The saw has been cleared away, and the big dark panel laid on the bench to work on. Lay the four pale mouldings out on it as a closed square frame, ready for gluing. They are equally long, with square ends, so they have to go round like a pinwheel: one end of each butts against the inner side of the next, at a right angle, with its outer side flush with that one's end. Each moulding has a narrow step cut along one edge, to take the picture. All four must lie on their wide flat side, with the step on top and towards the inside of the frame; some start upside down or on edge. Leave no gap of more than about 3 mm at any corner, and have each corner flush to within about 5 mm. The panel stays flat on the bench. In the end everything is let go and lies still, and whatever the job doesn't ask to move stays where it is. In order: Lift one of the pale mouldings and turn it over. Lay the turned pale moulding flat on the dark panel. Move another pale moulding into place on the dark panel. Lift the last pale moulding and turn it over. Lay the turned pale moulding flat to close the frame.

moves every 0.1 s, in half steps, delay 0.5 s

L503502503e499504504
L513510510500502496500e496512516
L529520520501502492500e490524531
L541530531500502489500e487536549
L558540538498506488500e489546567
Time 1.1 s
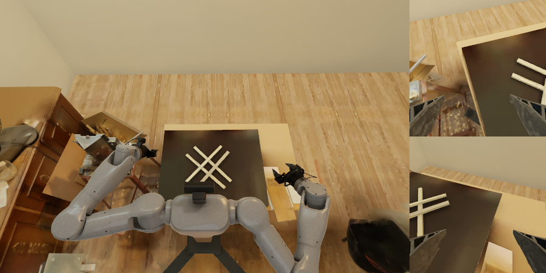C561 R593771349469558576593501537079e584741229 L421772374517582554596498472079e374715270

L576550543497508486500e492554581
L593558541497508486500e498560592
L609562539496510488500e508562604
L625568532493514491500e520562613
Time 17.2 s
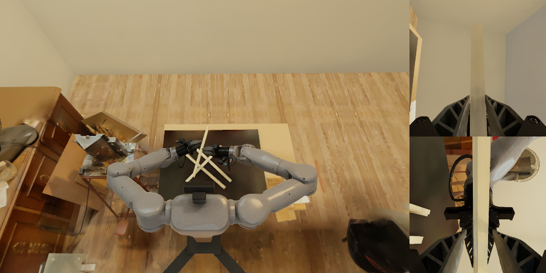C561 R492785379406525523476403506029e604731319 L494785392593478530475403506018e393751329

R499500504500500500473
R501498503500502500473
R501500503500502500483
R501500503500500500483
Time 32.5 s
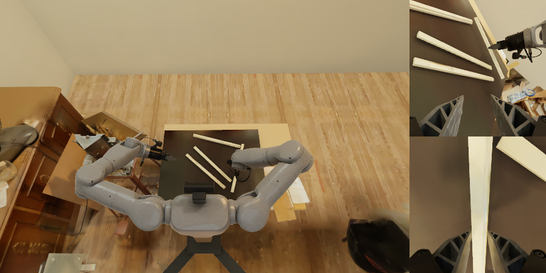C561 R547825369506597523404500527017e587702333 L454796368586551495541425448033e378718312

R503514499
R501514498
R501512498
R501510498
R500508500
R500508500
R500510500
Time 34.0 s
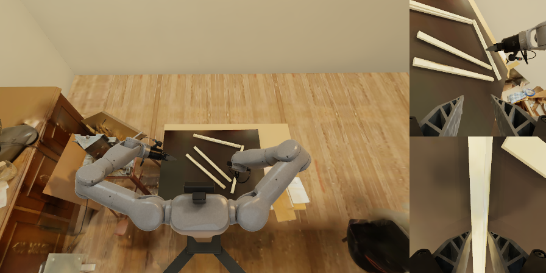C561 R548829369506597523404499528017e586705335 L454796368586551495541425448033e378718312

R495506502
R497504501
hold
hold
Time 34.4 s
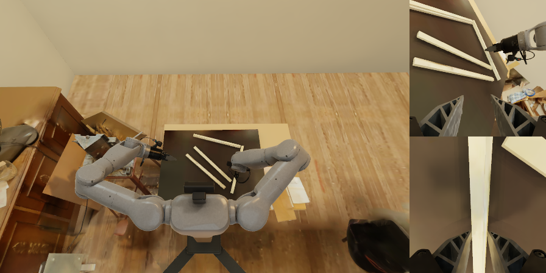C561 R547830369506597523404499528017e586705336 L454796368586551495541425448033e378718312

hold
R498502499500500500514
R498500499500500500512
R498500499500500500509
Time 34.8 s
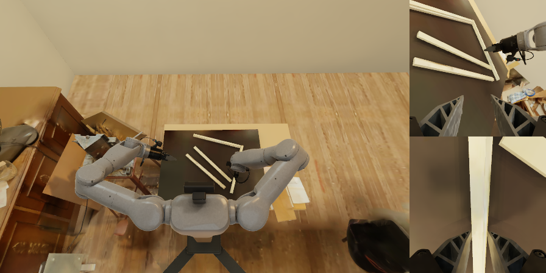C561 R547831369506597524404499527017e585706337 L454796368586551495541425448033e378718312

hold
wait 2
R498486499500500500505
R500472500500500500505
R500428504
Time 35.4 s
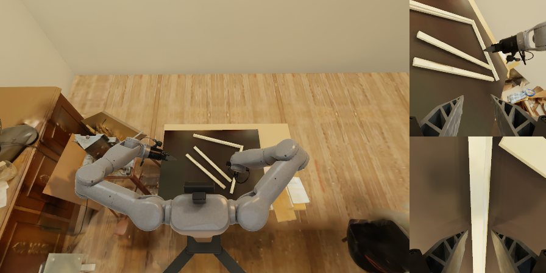C561 R547831369506597524404499528027e585706336 L454796368586551495541425448033e378718312

R502392505
R500420511
R500468511
R503496499
R504500500
R504500500
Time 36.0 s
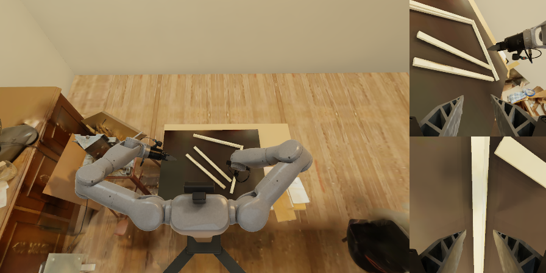C561 R546822368506597522404500527032e587702333 L454796368586551495541425448033e378718312

hold
hold
hold
R496500505498496499500e497500503
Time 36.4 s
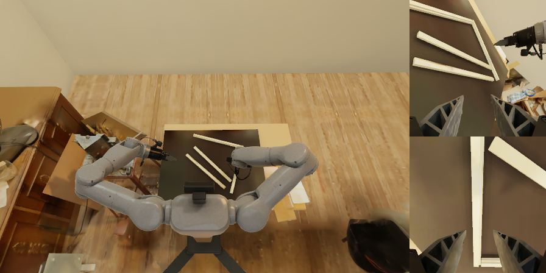C561 R546815369506597524404499527032e589697328 L454796368586551495541425448033e378718312

R478504513496480499500e484502519
R450508523495460496500e464504537
R424516524491444494500e446510554
R398522518487434495500e431518565
R382528505483426493500e421528570
R370530487481424495500e413538569
R367532471481426495500e411546562
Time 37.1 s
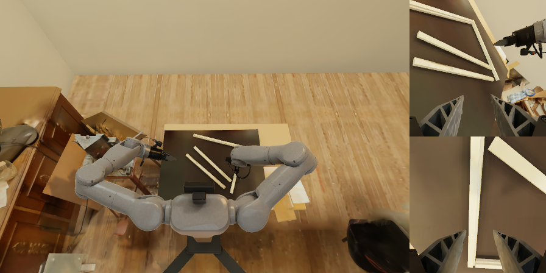C561 R543816371504597522402500518032e586697331 L454796368586551495541425448033e378718312

R373528461480432496500e415550552
R388524456482444497500e424548539
R414518462486458499500e440540528
R444512472492474499500e462526515
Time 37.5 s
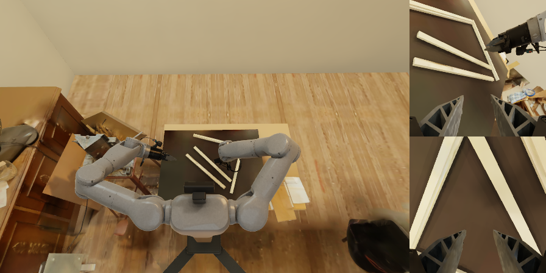C561 R523819374500599514405504470032e574701342 L454796368586551495541425448033e378718312

R475504488496490499500e483512506
R491502496
hold
hold
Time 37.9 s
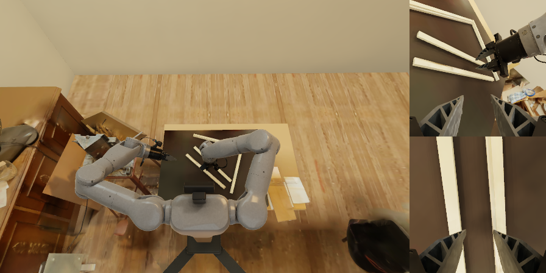C561 R501824367500600501427500432032e559709351 L454796368586551495541425448033e378718312

hold
hold
hold
hold
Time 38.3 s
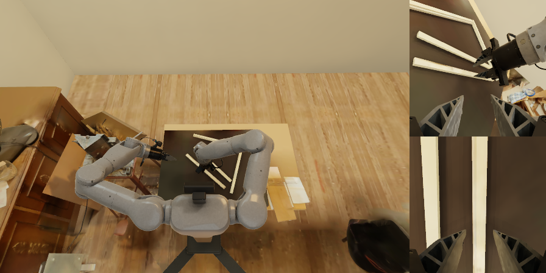C561 R496825365500600498432499426032e555712353 L454796368586551495541425448033e378718312

hold
R502512501
R504524501
R503522499
R503520499
R500522500
R501520498
R501516496
R503508499502500501468
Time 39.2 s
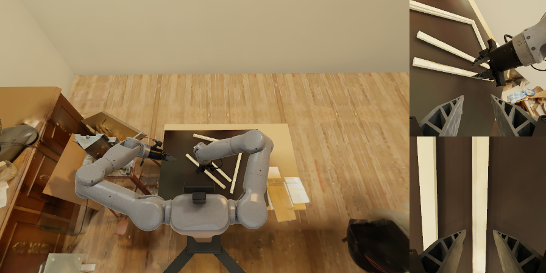C561 R496827365500600498433499426032e555714354 L454796368586551495541425448033e378718312

R503504499502500501468e494492500
R503502499500500500481e494490500
R503502499498500499483
R503502499498500499483
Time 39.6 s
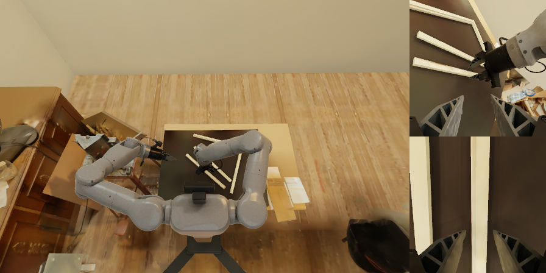C561 R496831365500600498433499426032e554716354 L454796368586551495541425448033e378718312

R503502499500500500483
R503486499
R503470499
R504430489
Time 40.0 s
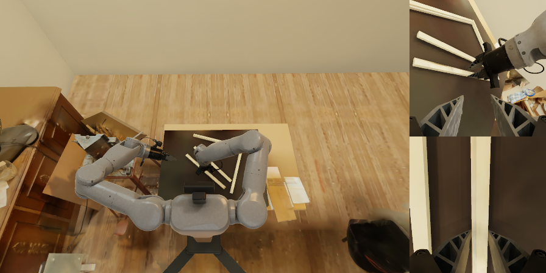C561 R496831365500600499433499426018e553716354 L454796368586551495541425448033e378718312

R502400477
R501428487
R501472503
R503496503
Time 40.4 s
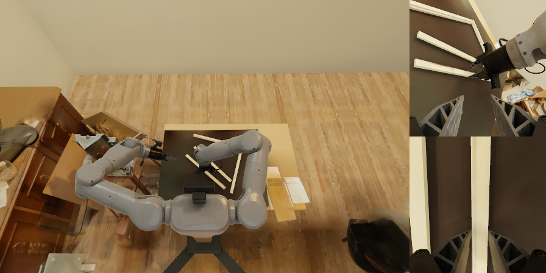C561 R496830364500600498433498426018e553714354 L454796368586551495541425448033e378718312

hold
hold
hold
hold
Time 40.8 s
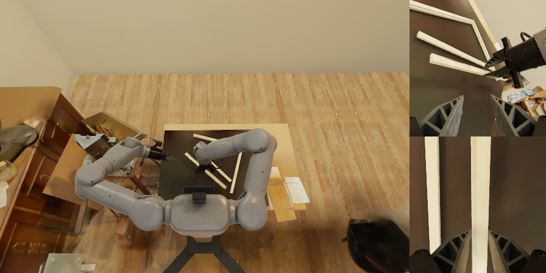C561 R496817361500600498433499426018e556705351 L454796368586551495541425448033e378718312

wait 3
R501508486501492498490e497502501
R504522452501472496490e491508505
R504538409499452497490e484514509
R503542379496442499490e479518509
R504534379496444500490e479516509
R504520409495460502490e484512507
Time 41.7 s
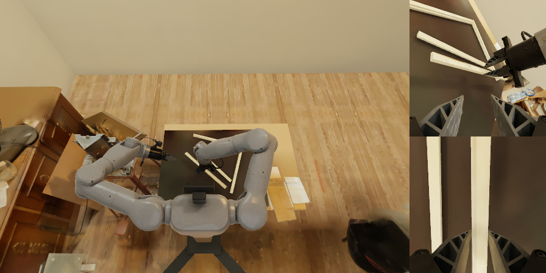C561 R496817361500600499433499425018e556705351 L454796368586551495541425448033e378718312

R502510456496484500490e492506503
R501504487
R499502497
hold
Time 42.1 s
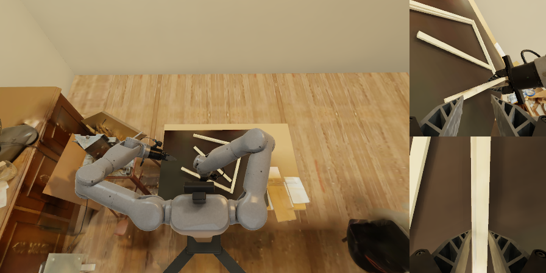C561 R497823345501600501461501408018e554707352 L454796368586551495541425448033e378718312

hold
hold
hold
hold
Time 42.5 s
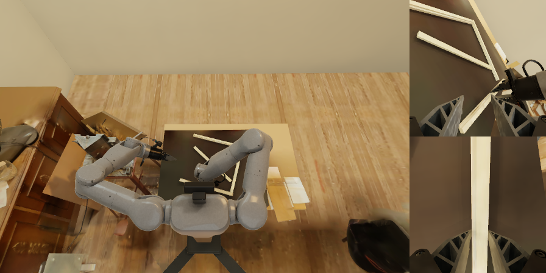C561 R497824337501600499473499404018e553708353 L454796368586551495541425448033e378718312

hold
R498506499
R498510499
R499512502
R499512502
R499510502
R500510500
R500508500
R500508500
R499508502
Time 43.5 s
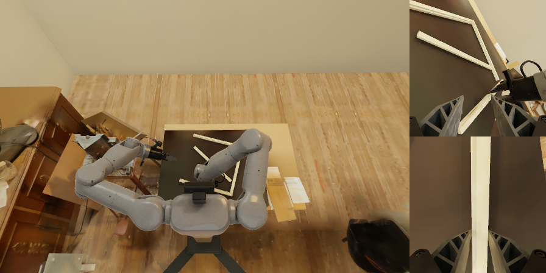C561 R497826337501600499473499404018e552709353 L454796368586551495541425448033e378718312

R502508501
R502508501
R500508500
R500508500
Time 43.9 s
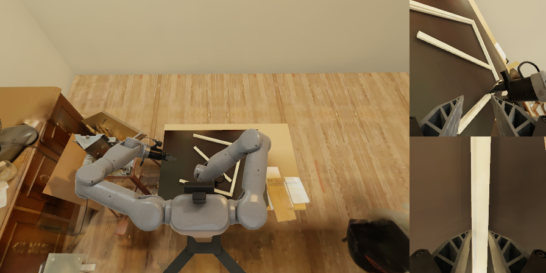C561 R497828337501600499473499404018e551711353 L454796368586551495541425448033e378718312

R500504500
R501504503
R501504503
R502506505
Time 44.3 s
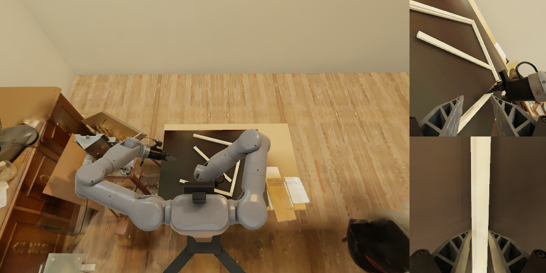C561 R497829338501600499473499404018e551712354 L454796368586551495541425448033e378718312

R501504503
hold
hold
hold
